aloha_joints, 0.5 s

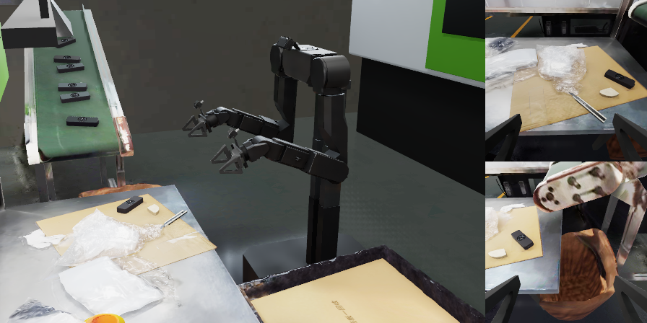R joints 0 5 -1 -114 -6 -1 44, 560 -221 225, 93 2 -36, 1 -100 -2, 99. L joints -1 -5 2 114 6 0 -43, 556 230 227, 94 0 -34, 0 -100 1, 99. Torso joints 66. Base. Camera 1023 1859 860, -30 -89 -34, -95 32 0
[-0.025, -0.087, 0.035, 1.993, 0.104, 0.007, -0.744, 0.99, 0.006, 0.086, -0.013, -1.983, -0.110, -0.021, 0.774, 0.99, 0.066, 0.000, 0.000, 0.000]

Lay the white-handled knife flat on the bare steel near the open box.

[-0.024, -0.087, 0.035, 1.993, 0.104, 0.007, -0.744, 0.99, 0.006, 0.086, -0.013, -1.984, -0.110, -0.021, 0.774, 0.99, 0.066, 0.024, -0.004, 0.000]
